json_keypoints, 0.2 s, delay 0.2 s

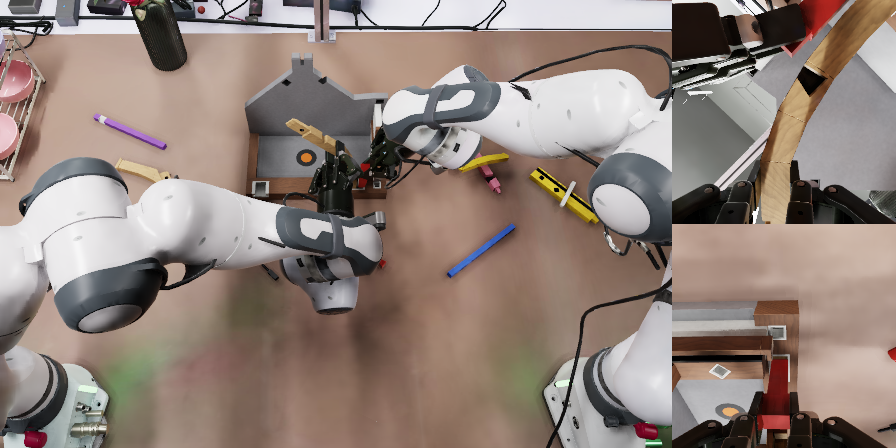R 475 -92 100, 1 50 -86, -100 -1 -1, 23. L 470 -18 183, 100 -1 0, 1 72 -70, 25. Camera -188 0 1147, 45 -2 -89, -1 -100 1
{"right": {"points": [474.6, -152.7, 203.7, 497.2, -92.0, 100.4, 453.7, -92.3, 99.8]}, "left": {"points": [349.9, -17.0, 183.0, 470.0, -2.2, 167.6, 469.7, -34.2, 198.7]}}

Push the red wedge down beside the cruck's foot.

{"right": {"points": [475.6, -149.8, 201.2, 486.3, -89.1, 97.7, 466.2, -89.3, 97.5]}, "left": {"points": [349.9, -16.8, 183.0, 470.0, -10.8, 176.2, 469.8, -25.2, 190.1]}}
